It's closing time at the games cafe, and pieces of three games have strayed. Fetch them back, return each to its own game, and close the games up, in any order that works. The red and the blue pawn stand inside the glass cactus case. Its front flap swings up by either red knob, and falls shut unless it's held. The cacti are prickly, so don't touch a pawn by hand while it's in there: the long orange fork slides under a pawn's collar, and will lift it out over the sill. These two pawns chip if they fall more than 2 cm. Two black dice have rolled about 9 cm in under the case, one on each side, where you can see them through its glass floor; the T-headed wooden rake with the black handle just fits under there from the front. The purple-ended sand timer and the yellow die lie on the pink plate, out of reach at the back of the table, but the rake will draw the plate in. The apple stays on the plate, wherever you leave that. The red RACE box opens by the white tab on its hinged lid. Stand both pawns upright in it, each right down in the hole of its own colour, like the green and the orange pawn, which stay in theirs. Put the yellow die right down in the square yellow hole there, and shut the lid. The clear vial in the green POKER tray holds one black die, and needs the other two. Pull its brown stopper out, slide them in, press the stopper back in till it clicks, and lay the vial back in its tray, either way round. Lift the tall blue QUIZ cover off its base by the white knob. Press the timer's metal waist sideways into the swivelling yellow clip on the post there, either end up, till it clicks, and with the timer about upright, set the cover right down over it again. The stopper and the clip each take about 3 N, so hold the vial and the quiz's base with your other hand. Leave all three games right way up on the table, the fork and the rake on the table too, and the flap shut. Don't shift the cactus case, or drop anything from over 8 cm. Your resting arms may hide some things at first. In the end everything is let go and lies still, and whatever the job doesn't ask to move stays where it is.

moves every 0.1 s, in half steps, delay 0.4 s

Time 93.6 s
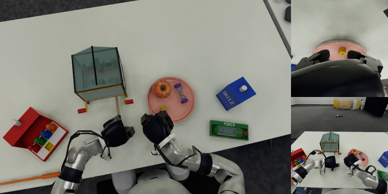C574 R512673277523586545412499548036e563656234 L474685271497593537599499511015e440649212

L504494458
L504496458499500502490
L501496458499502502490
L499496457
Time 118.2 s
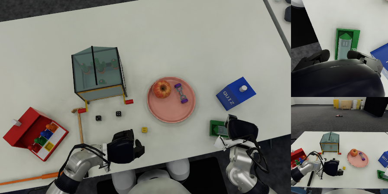C574 R574672266500600503506497600036e587641207 L486674261518583553595499468036e437645210

R507500498
R506500499e496506495
R507498500
R507496500
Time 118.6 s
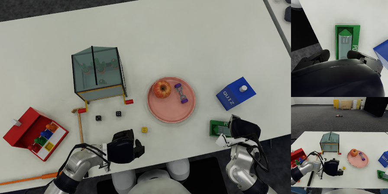C574 R576673266499600501513499599036e587642208 L486674261518583553595499468036e436643211

R507496500
R504500498
hold
hold
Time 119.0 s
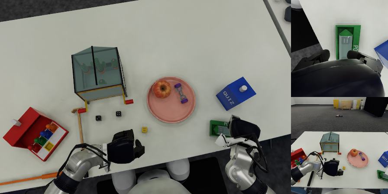C574 R577673266500600501513500599036e586643208 L486674261519583552595499468036e436643211

hold
hold
hold
L520504517500486500500
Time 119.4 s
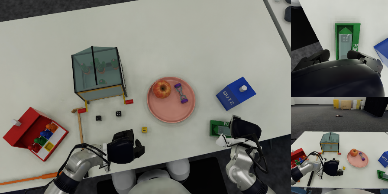C574 R577673266501600501514499599036e586643208 L486674261518583553595499468036e436643211

L541510535500474500500
L557512544498468499500
L548514543497468500500
L530510530499478502500
L523516522500484500500
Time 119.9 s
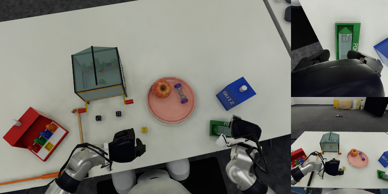C574 R577673266501600501514499599036e586643208 L488675262516583554596499473036e438645212

L521520518500488500500
L521520515503490500500
L510524507502494501500
L504524501
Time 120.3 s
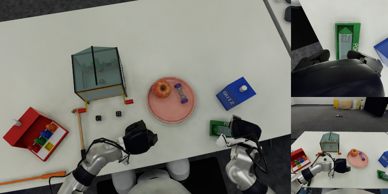C574 R577673266501600501514499599036e586643208 L496677269507584555599499489036e444651216

L506520499
L507512498
L507512498
L507514498
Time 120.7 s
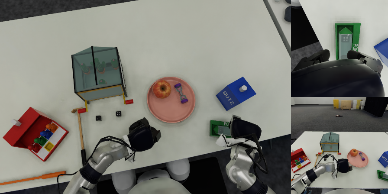C574 R577673266501600501514499599036e586643208 L498680271504583555600498495036e448654217

L507516498e499496504
L507516498e498496506
L508510496
L508504496
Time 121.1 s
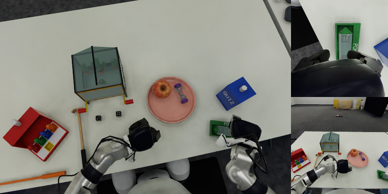C574 R577673266501600501514499599036e586643208 L498683272504583555600499496036e448654217

L507500498
L507498498
L507498498
L507498498
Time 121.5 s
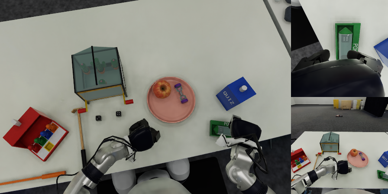C574 R577673266501600501514499599036e586643208 L498686272503583555600499496036e448654217

L506498499
L503498500
hold
hold
